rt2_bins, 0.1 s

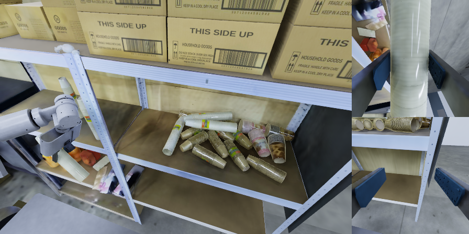R 303 -333 -29, 95 17 -27, 17 -98 0, 77. L 345 654 81, -15 41 -90, -99 0 16, 45. Base. Head 17 39. Camera 56 15 684, 74 24 -63, 31 -95 0

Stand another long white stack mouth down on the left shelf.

0 128 128 128 128 128 128 48 139 145 137 137 121 118 149 128 128 128 128 128
